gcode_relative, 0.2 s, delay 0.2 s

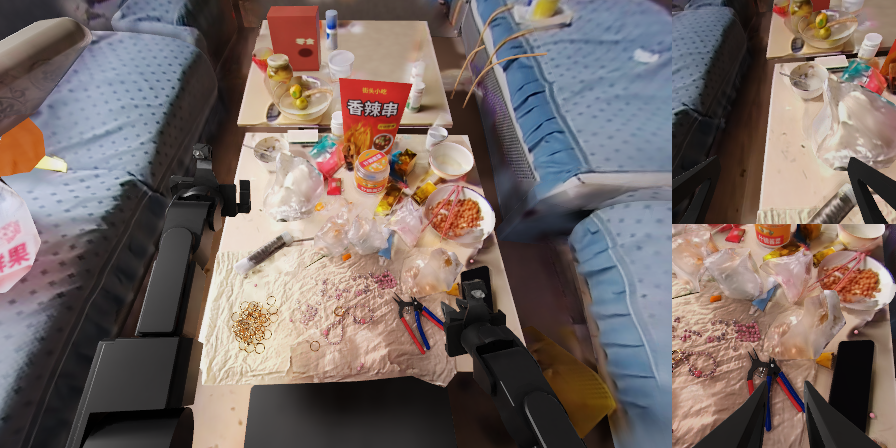R 369 -193 183, 73 11 -67, 19 -98 6, 28. L 613 280 260, 83 9 -54, 2 -99 -14, 99. Base. Camera 216 27 771, 50 1 -87, 0 -100 -1

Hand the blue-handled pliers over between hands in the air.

T1 G91 G1 X-10.9 Y4.0 Z-32.5 A0.6 B1.7 C1.1 S20.2
T2 G91 G1 X0.0 Y0.0 Z0.0 A0.0 B0.0 C0.0 S98.9
